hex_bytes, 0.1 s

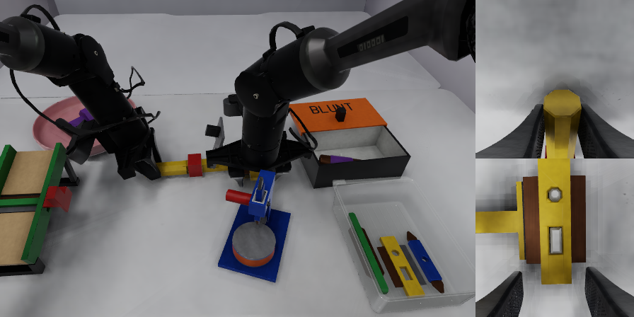R 33 402 395, -2 97 25, 99 -1 12, 47. L -152 408 424, 31 95 4, -11 -1 99, 25. Camera 427, 0 67 74, 100 0 0

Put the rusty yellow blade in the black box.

8017FF80980080080083B800800800800800800FFF
